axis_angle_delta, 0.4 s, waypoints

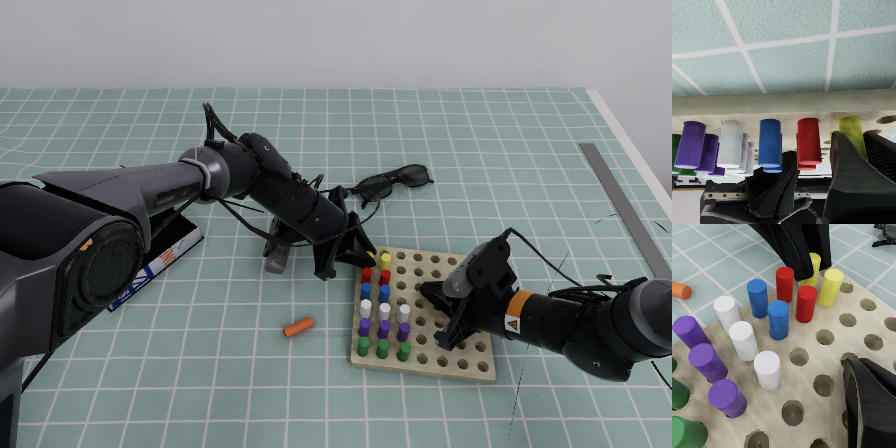R 331 -114 25, 58 60 -55, 71 -70 -1, 0. L 381 -24 39, -9 -68 -73, 99 -15 1, 12. Camera 25 32 554, 63 -2 -78, -2 -100 2

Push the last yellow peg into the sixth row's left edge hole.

right position: -0.2 -0.2 -0.4; rotation: -0.66 0.74 0.14 1.6
left position: 0.0 0.0 0.0; rotation: -0.42 0.84 -0.34 0.4; gripper: 2.5
